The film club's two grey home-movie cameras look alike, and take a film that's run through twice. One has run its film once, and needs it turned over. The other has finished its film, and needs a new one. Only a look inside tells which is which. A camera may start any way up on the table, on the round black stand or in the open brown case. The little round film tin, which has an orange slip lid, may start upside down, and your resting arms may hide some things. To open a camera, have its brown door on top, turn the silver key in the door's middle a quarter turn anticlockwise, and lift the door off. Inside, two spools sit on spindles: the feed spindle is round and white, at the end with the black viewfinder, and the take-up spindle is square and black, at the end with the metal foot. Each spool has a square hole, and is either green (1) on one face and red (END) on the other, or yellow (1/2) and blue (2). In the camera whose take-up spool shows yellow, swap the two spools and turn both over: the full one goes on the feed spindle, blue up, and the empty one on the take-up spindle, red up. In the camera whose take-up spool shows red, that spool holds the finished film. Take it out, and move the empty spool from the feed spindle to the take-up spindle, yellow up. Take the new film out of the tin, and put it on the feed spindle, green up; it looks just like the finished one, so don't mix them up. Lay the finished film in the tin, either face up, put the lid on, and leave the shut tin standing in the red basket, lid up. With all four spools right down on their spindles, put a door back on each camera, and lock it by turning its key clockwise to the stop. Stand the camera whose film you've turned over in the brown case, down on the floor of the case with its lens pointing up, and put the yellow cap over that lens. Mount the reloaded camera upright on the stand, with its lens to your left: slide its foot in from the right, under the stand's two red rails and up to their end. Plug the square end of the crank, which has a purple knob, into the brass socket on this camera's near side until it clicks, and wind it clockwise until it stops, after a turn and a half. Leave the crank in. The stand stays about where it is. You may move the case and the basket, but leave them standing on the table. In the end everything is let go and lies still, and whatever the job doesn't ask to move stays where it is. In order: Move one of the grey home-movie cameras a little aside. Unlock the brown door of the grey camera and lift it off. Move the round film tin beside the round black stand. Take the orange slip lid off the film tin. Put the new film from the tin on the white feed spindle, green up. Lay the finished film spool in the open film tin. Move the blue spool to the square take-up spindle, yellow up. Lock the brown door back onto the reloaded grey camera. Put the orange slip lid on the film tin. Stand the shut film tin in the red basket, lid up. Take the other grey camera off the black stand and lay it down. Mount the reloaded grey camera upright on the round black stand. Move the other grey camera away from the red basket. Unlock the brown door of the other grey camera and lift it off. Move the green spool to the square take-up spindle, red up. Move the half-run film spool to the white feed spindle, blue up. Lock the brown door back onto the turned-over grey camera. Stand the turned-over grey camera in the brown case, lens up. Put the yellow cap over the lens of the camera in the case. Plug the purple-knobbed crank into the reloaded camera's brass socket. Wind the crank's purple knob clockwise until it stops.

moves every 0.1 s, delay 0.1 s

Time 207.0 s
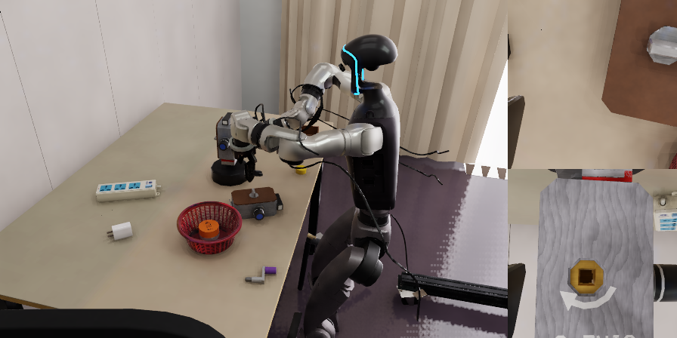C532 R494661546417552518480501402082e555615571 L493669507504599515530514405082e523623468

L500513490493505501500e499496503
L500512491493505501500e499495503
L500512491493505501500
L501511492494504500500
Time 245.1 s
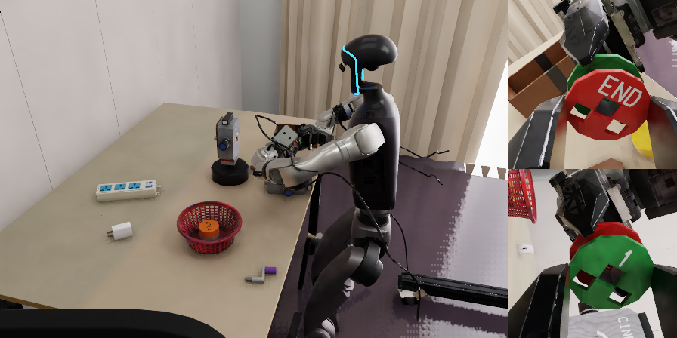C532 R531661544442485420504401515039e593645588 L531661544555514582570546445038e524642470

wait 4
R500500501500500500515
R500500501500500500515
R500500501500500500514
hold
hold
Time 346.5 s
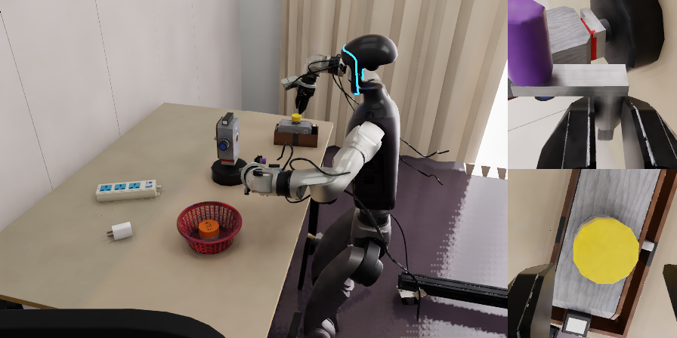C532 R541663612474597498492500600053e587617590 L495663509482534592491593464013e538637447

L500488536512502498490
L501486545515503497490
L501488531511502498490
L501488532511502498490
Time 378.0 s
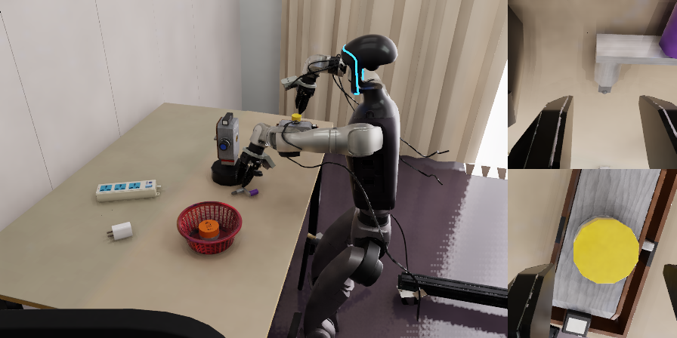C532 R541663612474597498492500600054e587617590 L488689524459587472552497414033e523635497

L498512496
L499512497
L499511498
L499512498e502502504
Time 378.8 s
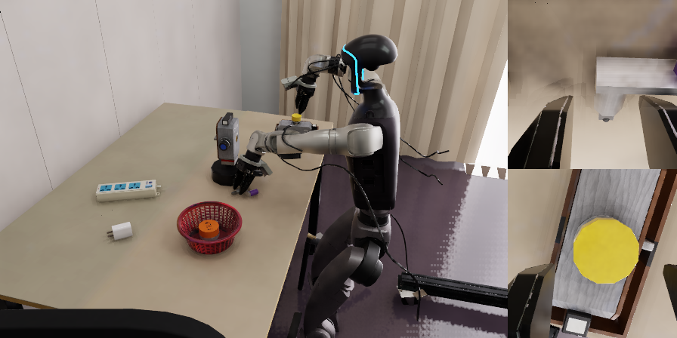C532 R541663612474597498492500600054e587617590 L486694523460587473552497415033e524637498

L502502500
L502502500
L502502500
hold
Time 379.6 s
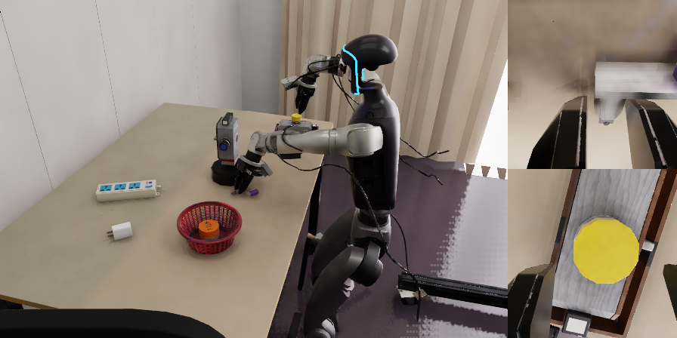C532 R541663612474597498492500600054e587617590 L486694523460587472551496414013e524637498

L500500499500500500488
L500500499500500500488
L500501499500500500488
hold
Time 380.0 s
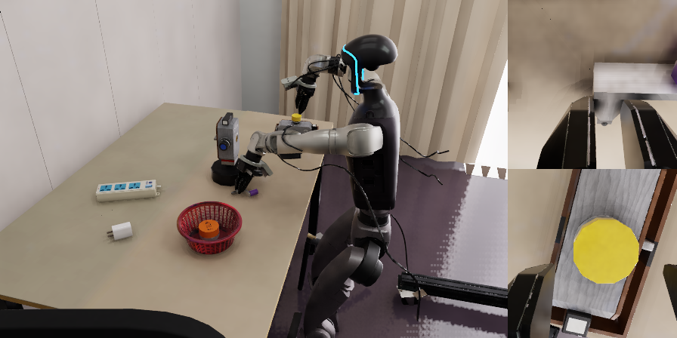C532 R541663612474597498492500600054e587617590 L486694523460587473551496414013e523636498

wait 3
L500490500
L500479500
L507466505501504500490
L514459513502509500490
L520456520503516501490
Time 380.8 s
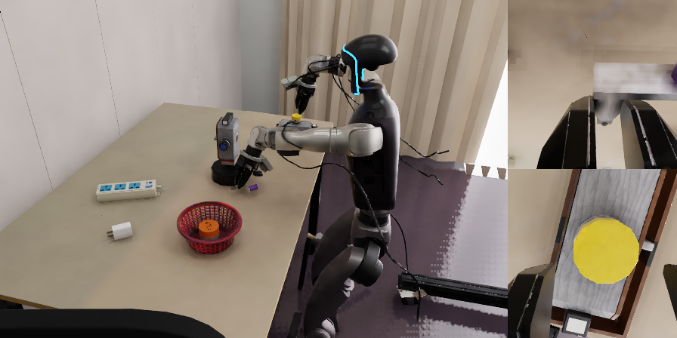C532 R541663612474597498492500600054e587617590 L487687523459587473549496413013e522632496

L523457526504520501490
L521459528505522501490
L519462531504523500490
L515465531504523500490e505472503
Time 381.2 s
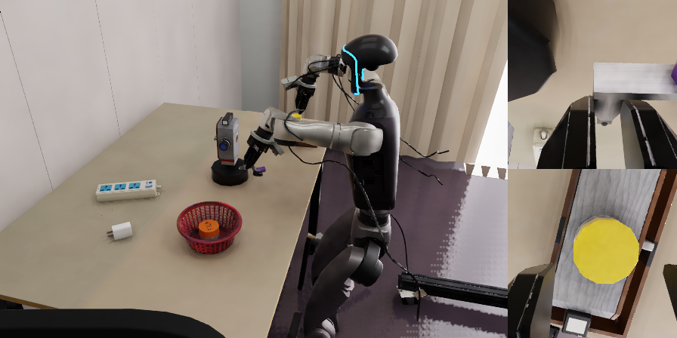C532 R541663612474597498492500600054e587617590 L494672531453587488525501403013e522622493

L513468531503523500490e506473505
L510473530503523500490
L508478529502523500490
L503482528502520500490
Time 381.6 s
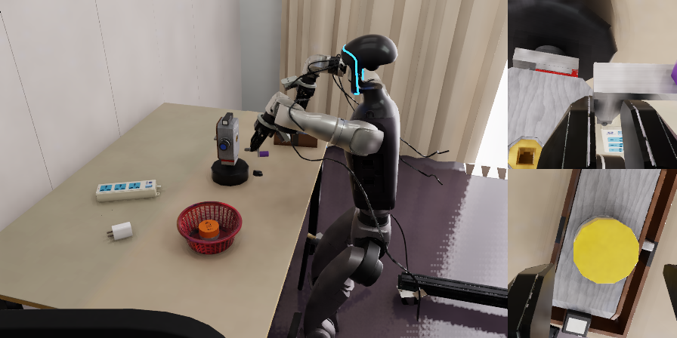C532 R541663612474597498492500600054e587617590 L497663541452587503498503400013e523615495

L500486524502516500490
L498490519501512500490
L497490515502509501490
L497490513502507501490
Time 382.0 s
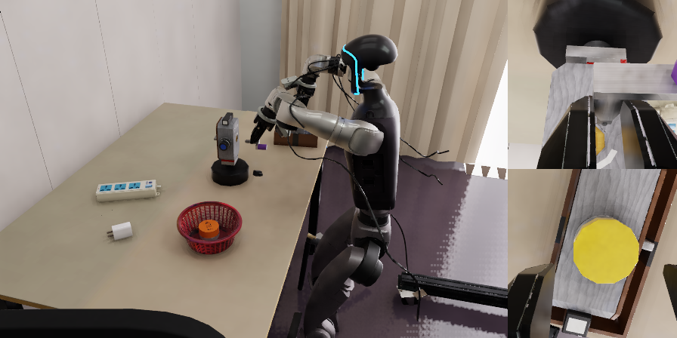C532 R541663612474597498492500600054e587617590 L497661547454588511482503402013e524614497

L498491509502505501490
L496492507501503501490
L493493506
L491493506
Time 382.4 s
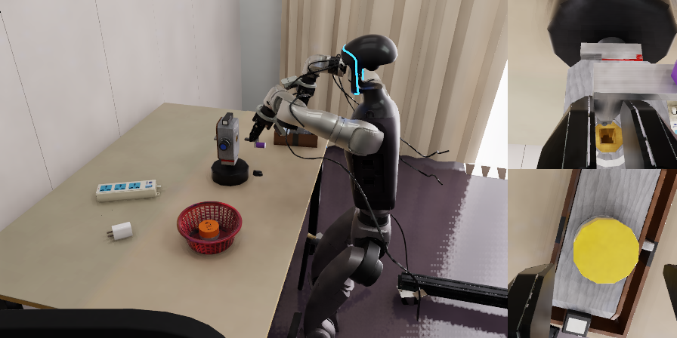C532 R541663612474597497492500600054e587617590 L496661549455588513478503402013e524614498

L492493504
L495494503
L498494503
L499494503
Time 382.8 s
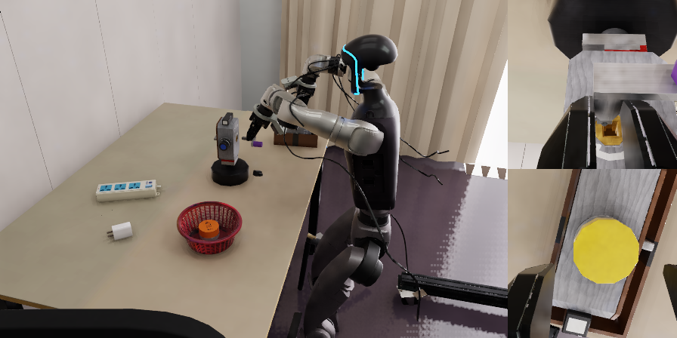C532 R541663612474597497492500600054e587617590 L495661549455588513478503402013e525614499

L499494503
L499494502
L500495502
L500497502
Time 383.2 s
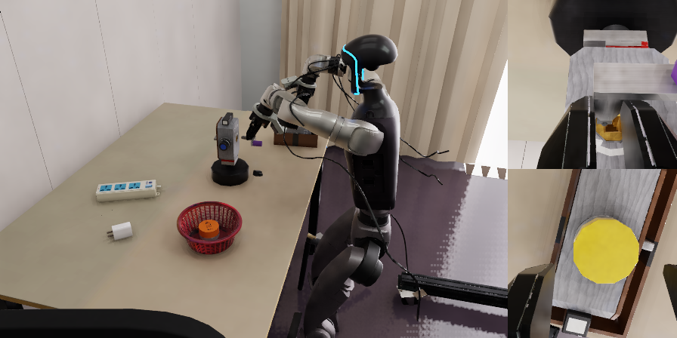C532 R541663612474597497492500600054e587617590 L494660550454588514478504403013e525614499

L500498501
hold
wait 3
L498502498501499500490
L496503496
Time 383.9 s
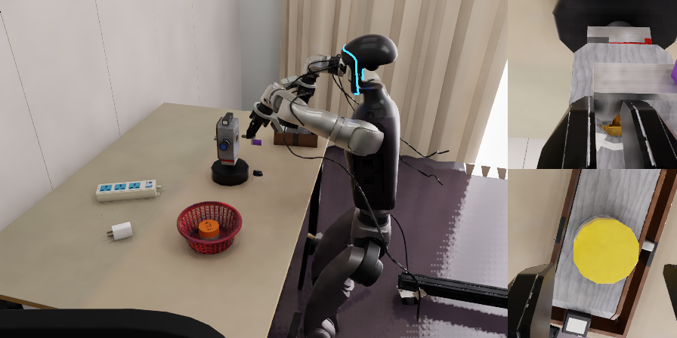C532 R541663612474597497492500600054e587617590 L494659550453587514478504402013e525614499

L495505495501498500490
L496507495
L495507495
L493506495501498499490
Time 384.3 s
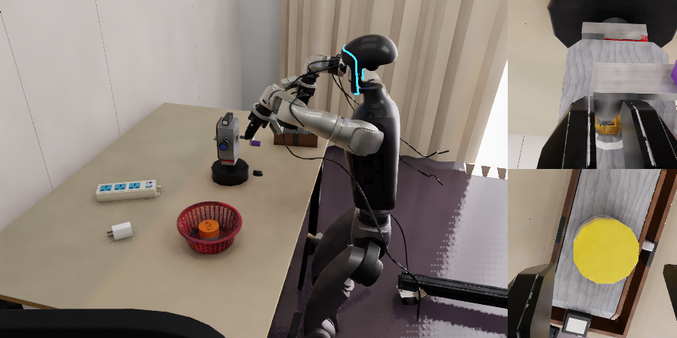C532 R541663612474597497492500600054e587617590 L493660549453587515480505402013e524614498

L494505496
L495505497
L496505500
L495503501
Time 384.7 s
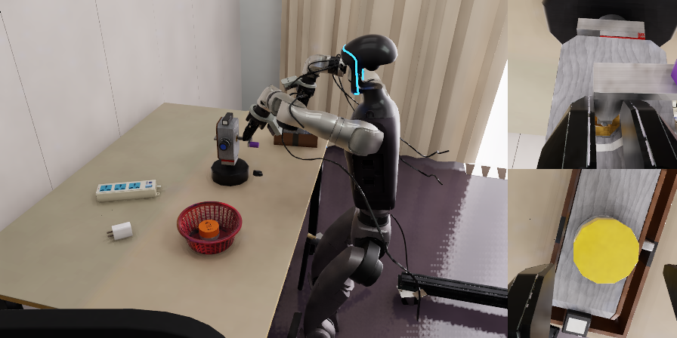C532 R541663612474597497492500600054e587617590 L491660548453587515481507402013e524615498

L494502502
L495501500
L497501499
L499501499
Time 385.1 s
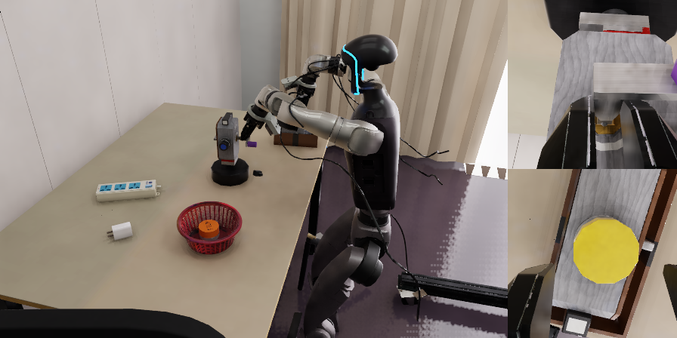C532 R541663612474597497492500600054e587617590 L490660549453587515481507402013e525615499

L500502499
L500502499
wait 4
L496500499500500501490
L494499499501500502490
L492498500502501503490
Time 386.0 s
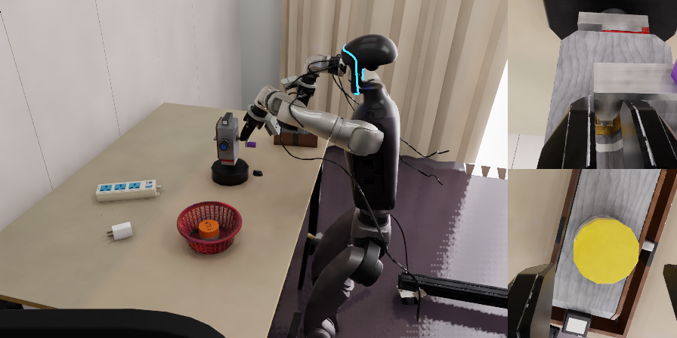C532 R541663612474597497492500600054e587617590 L489661549453587515481507402013e525615499

L492500501
L492501502
L491501502
L491500502
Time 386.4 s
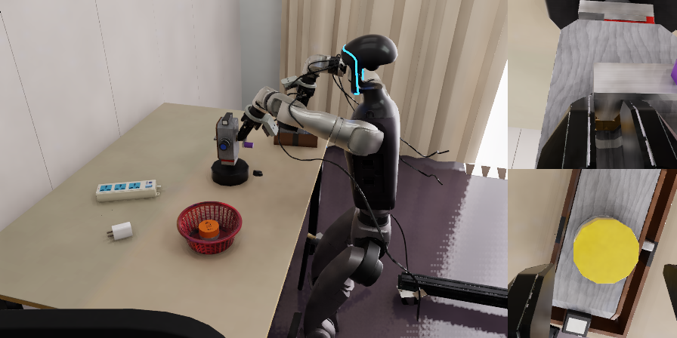C532 R541663612474597497492500600054e587617590 L487661550451586517480508402013e525616500

L494500501
L493500501
L500500500500500500490
hold
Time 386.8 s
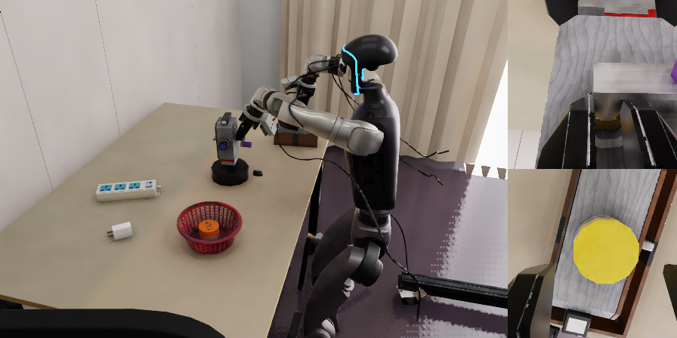C532 R541663612474597497492500600054e587617590 L486661550452586516479506402013e525616501

L501500500
hold
hold
hold
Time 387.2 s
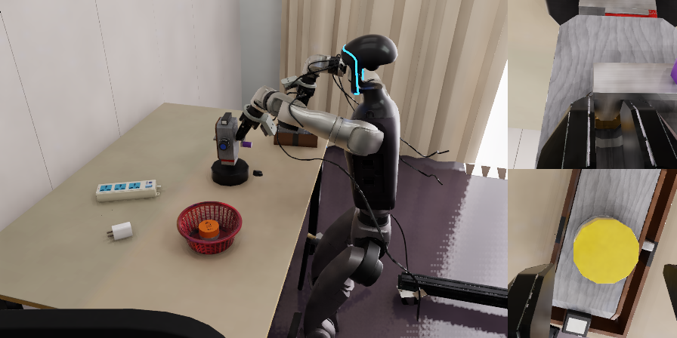C532 R541663612474597497492500600054e587617590 L486661550452586516479507402013e525616501

hold
L500500500499500500532
L500500500499500500532
L500500499499500500525
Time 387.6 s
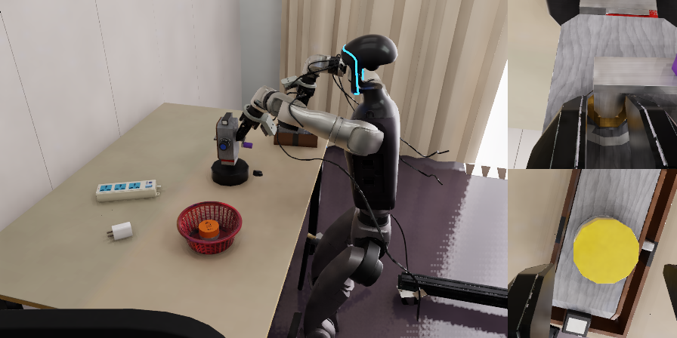C532 R541663612474597497492500600054e587617590 L486661550452586517479507402039e525616501

L499499499500500500506
hold
hold
hold
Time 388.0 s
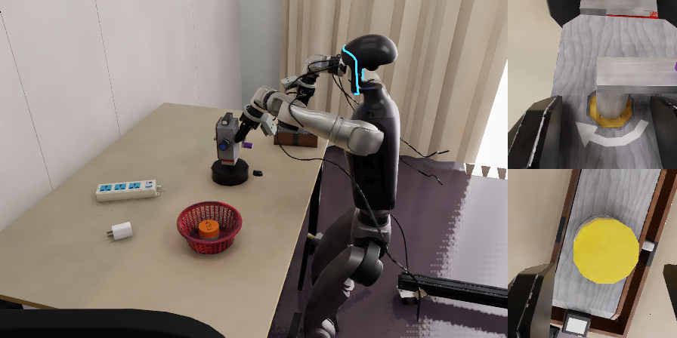C532 R541663612474597497492500600054e587617590 L486661550452586517479507402044e525616501

L500498500
L501497499
L506490498
L510483498
L514467495504501499500
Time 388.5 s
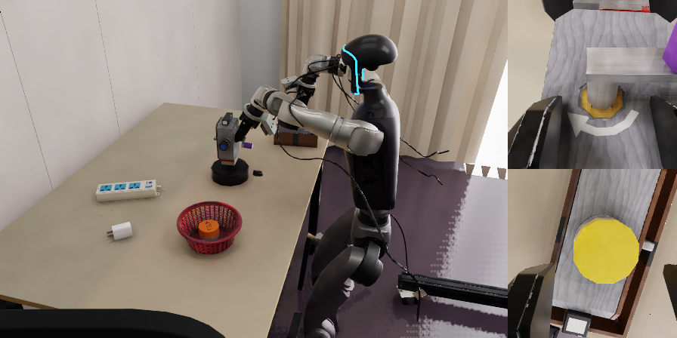C532 R541663612474597497492500600054e587617590 L486657548451586515480506402044e525614498

L517456493507502497500
L521473485512502495500
L528499482516503493500
L525523486514503494500
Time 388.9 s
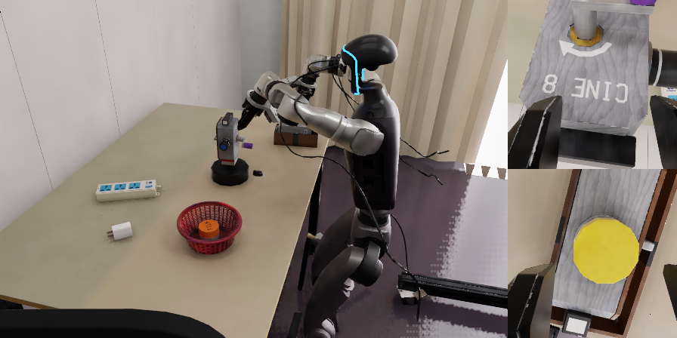C532 R541663612474597497492500600054e587617590 L490647541453585525483519403044e524609489

L521531497510504497500
L514529503506504499500
L508524500504502500500
L506518501503502499500
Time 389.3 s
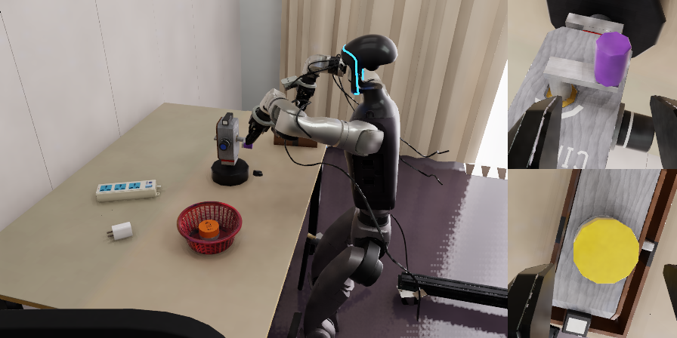C532 R541663612474597497492500600054e587617590 L495657539457584533482527406044e522613479

L503514503e497514498
L500511506e497512502
L498508508
L499503507
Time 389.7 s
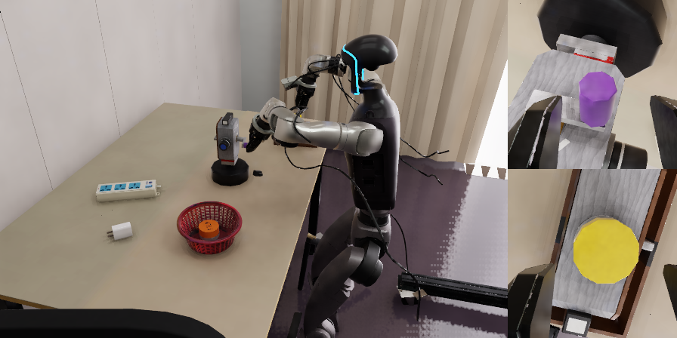C532 R541663612474597497492500600054e587617590 L495662539457584534482529406044e521617479

L500505506
L501507505
L500509506
L500509506
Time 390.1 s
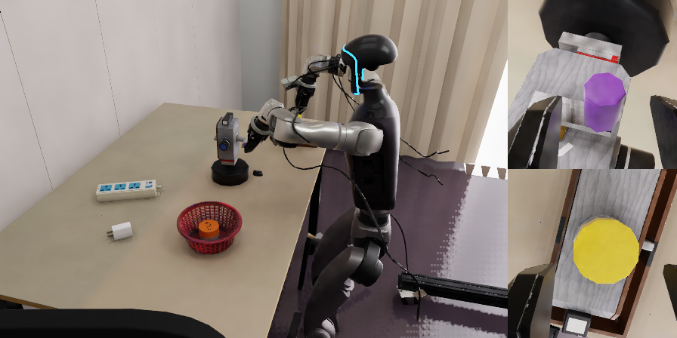C532 R541663612474597497492500600054e587617590 L494663540457584534482529406044e521618480

L501506505
L502504504
L503502504
L504502504
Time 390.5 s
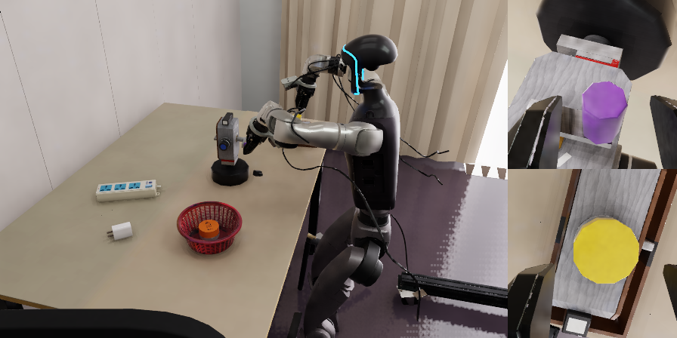C532 R541663612474597497492500600054e587617590 L493665541457584534482529406044e521619481

L505502504
L505502504
L503501503
L502499502
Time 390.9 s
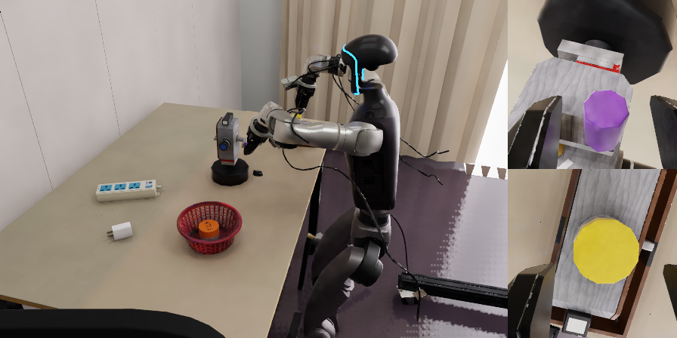C532 R541663612474597497492500600054e587617590 L493665541458584535481529406044e521619481

L501499501
hold
hold
hold
